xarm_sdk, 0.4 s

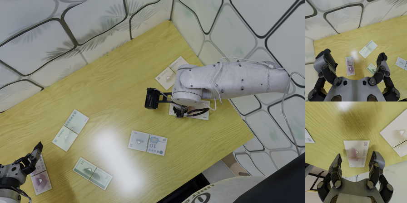R 338 -157 29, 0 1 -100, 76 -65 -1, 87. L 453 340 209, 77 -23 -60, -29 -96 0, 120. Camera 224 33 912, 20 -12 -97, -53 -85 0
right.set_servo_cartesian([338.1, -157.4, 29.2, -179.7, -0.2, 49.4])
right.set_gripper_position(613)
left.set_servo_cartesian([452.7, 340.1, 209.1, 179.9, -53.2, -16.7])
left.set_gripper_position(850)

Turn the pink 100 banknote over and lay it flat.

right.set_servo_cartesian([338.3, -161.4, 18.6, -179.8, -0.1, 49.4])
right.set_gripper_position(606)
